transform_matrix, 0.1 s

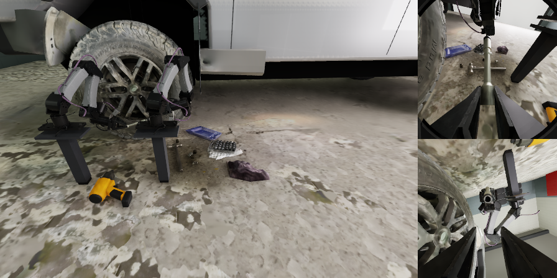R 253 -180 327, -12 96 -24, -97 -6 25, 39. L 217 19 245, 3 -95 -31, -98 -9 18, 22. Camera -878 -454 789, 86 -4 -51, -4 -100 0
right matrix: -0.231 -0.965 -0.124 0.253 -0.268 -0.060 0.962 -0.180 -0.936 0.255 -0.244 0.327; gripper: 0.039
left matrix: 0.202 -0.979 0.027 0.217 -0.296 -0.087 -0.951 0.019 0.934 0.185 -0.307 0.245; gripper: 0.022

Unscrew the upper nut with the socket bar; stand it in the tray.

left matrix: 0.194 -0.981 0.030 0.219 -0.296 -0.088 -0.951 0.019 0.935 0.175 -0.308 0.246; gripper: 0.000
